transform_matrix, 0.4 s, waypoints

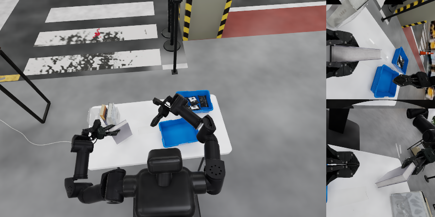R 488 64 224, -38 62 -69, 91 13 -39, 0. L 478 335 212, 44 -68 -59, -84 -55 0, 35. Camera -168 0 1443, 55 -2 -84, -6 -100 -2
right matrix: 0.147 0.912 -0.382 0.488 0.776 0.133 0.617 0.064 0.614 -0.387 -0.688 0.224; gripper: 0.000
left matrix: 0.326 -0.836 0.441 0.478 -0.492 -0.548 -0.676 0.335 0.807 0.003 -0.591 0.212; gripper: 0.035

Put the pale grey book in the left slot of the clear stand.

right matrix: 0.147 0.912 -0.382 0.488 0.776 0.133 0.617 0.064 0.613 -0.387 -0.689 0.224
left matrix: 0.518 -0.482 0.707 0.480 -0.282 -0.876 -0.391 0.460 0.808 0.003 -0.590 0.213; gripper: 0.000
